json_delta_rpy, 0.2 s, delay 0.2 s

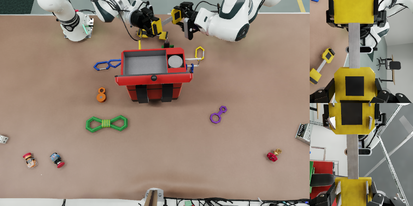R 238 26 348, 65 66 39, -38 -16 91, 62. L 151 117 329, -64 -67 -39, -38 -17 91, 71. Camera 863 31 1039, -33 -2 -94, -1 100 -2

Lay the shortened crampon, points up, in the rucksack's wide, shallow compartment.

{"right": {"position": {"x": -7.3, "y": 7.7, "z": -1.3}, "grip": 0.25}, "left": {"rotation": {"roll": 0.0, "pitch": -0.1, "yaw": -0.1}, "grip": 0.34}}
